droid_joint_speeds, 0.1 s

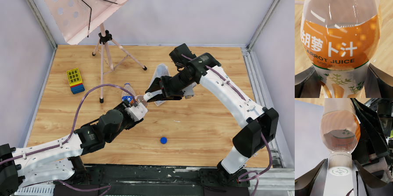R joints 34 95 96 -70 -34 112, 243 1 272, -6 62 -78, -96 -26 -13, 29. L joints -58 56 29 5 -24 20, 237 80 177, 79 -50 -34, -61 -66 -45, 49. Camera -164 5 960, 50 1 -86, 1 -100 -1

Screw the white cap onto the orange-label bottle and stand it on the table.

[0.05, -0.01, -0.04, 0.00, 0.00, 0.05, 0.40, -0.01, -0.01, 0.05, 0.15, 0.00, -0.04, 0.93]
